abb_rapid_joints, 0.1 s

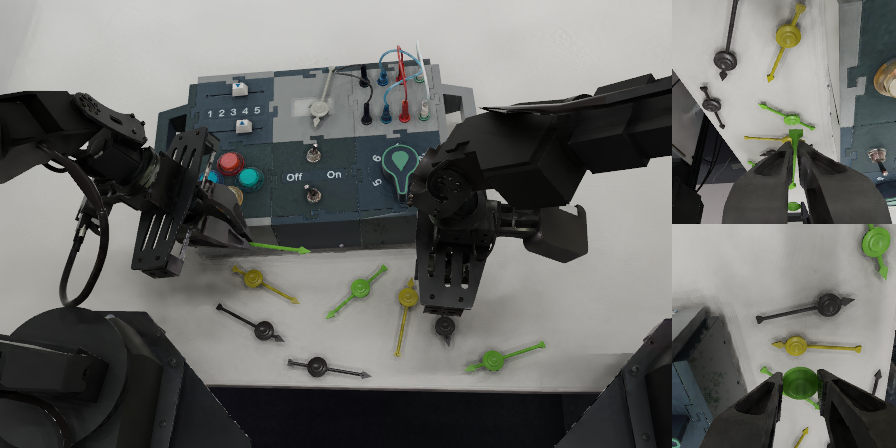R joints 60 4 44 1 39 156, 137 -40 105, 0 5 -100, -100 10 0, 20. L joints -8 -12 64 -42 46 -58, 161 164 119, -7 -47 -88, 99 -15 0, 2. Camera -105 6 706, 44 9 -90, 3 -100 -8
T_ROB_R: MoveAbsJ [59.5,4.4,44.5,0.6,38.7,155.6], vmax, fine, tool0;
T_ROB_R: g_MoveTo 19.7;
T_ROB_L: MoveAbsJ [-8.4,-12.0,64.4,-42.0,46.5,-58.4], vmax, fine, tool0;
T_ROB_L: g_MoveTo 2.4;

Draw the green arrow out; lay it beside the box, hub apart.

T_ROB_R: MoveAbsJ [54.8,3.8,46.7,1.2,37.7,147.3], vmax, fine, tool0;
T_ROB_R: g_MoveTo 16.4;
T_ROB_L: MoveAbsJ [-0.7,-12.2,62.6,-38.0,50.4,-55.8], vmax, fine, tool0;
T_ROB_L: g_MoveTo 0.0;
